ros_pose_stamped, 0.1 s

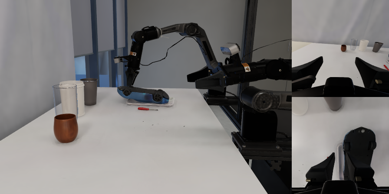R 441 -136 113, 19 1 -98, -8 -100 -3, 33. L 184 316 204, 98 12 -15, 12 -99 -1, 100. Camera 273 1023 321, 8 -97 -23, -100 -8 0
right_pose: {position: {x: 0.4412, y: -0.1365, z: 0.1125}, orientation: {x: -0.995, y: 0.043, z: -0.094, w: 0.010}}
right_gripper: {position: 0.0329}
left_pose: {position: {x: 0.1842, y: 0.3165, z: 0.2045}, orientation: {x: -0.756, y: -0.043, z: -0.651, w: 0.042}}
left_gripper: {position: 0.0998}

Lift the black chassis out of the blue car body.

right_pose: {position: {x: 0.4510, y: -0.1489, z: 0.1054}, orientation: {x: -0.994, y: 0.039, z: -0.105, w: 0.002}}
right_gripper: {position: 0.0342}
